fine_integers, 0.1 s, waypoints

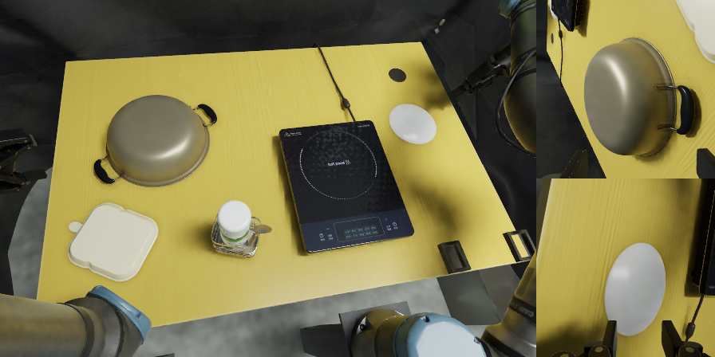R 584 -696 88, -19 71 -68, -18 66 73, 40. L 468 340 148, 40 -71 -58, -29 51 -81, 87. Camera 85 2 762, 41 -15 -90, -17 -98 9
58429,-69588,8847,3682,-27668,-12025,4014,46755,34043,14776,-6745,25203,-12926,8749

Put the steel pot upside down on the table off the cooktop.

done
